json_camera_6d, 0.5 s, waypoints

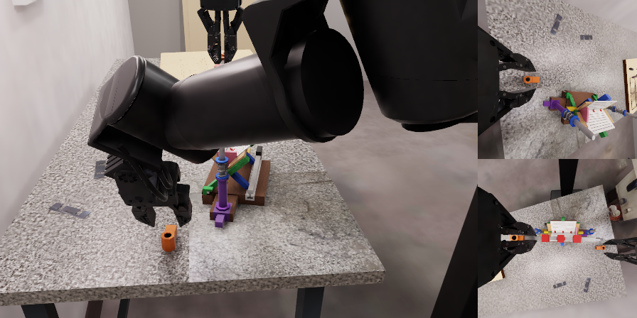R -36 -219 873, 0 87 49, -99 -7 13, 10. L -130 107 704, 1 51 86, 100 1 -2, 45. Camera 499, 0 -88 -48
{"right": {"position": [-0.036, -0.219, 0.873], "rotation": [-0.146, 0.480, -0.865, -0.989, -0.070, 0.128], "gripper": 0.010}, "left": {"position": [-0.130, 0.107, 0.704], "rotation": [0.015, -0.857, 0.514, 1.000, 0.007, -0.018], "gripper": 0.045}}

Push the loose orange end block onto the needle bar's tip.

{"right": {"position": [-0.036, -0.219, 0.873], "rotation": [-0.147, 0.480, -0.865, -0.989, -0.070, 0.129], "gripper": 0.000}, "left": {"position": [-0.131, 0.135, 0.748], "rotation": [0.021, -0.857, 0.515, 1.000, 0.013, -0.019], "gripper": 0.032}}
